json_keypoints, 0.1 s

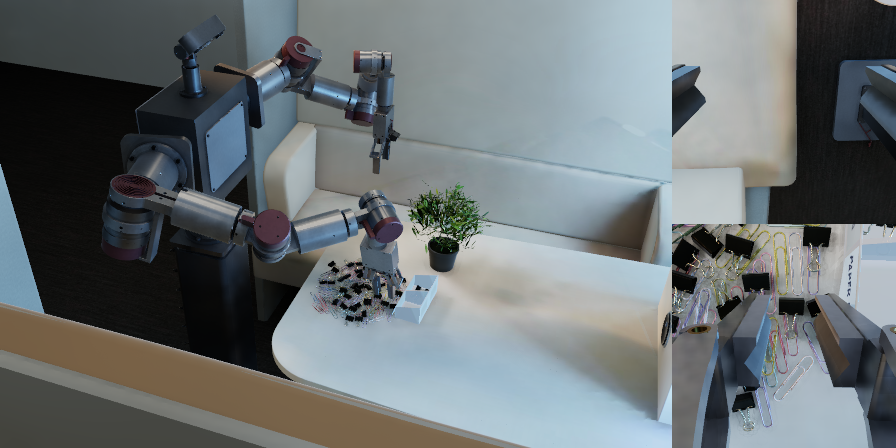R 480 -56 54, 3 30 -95, 100 -7 0, 26. L 311 463 109, -1 -1 -100, -2 -100 1, 82. Camera 858 -1477 1267, -28 78 -56, 94 34 0
{"right": {"points": [477.3, -91.8, 168.8, 457.2, -54.5, 54.2, 503.3, -57.6, 54.4]}, "left": {"points": [312.4, 464.2, 229.5, 309.6, 412.2, 109.9, 311.9, 514.1, 109.0]}}

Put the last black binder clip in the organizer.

{"right": {"points": [477.6, -90.7, 153.9, 456.7, -51.8, 39.9, 502.8, -53.8, 40.2]}, "left": {"points": [313.0, 462.2, 228.8, 310.3, 410.3, 109.2, 312.7, 512.2, 108.3]}}
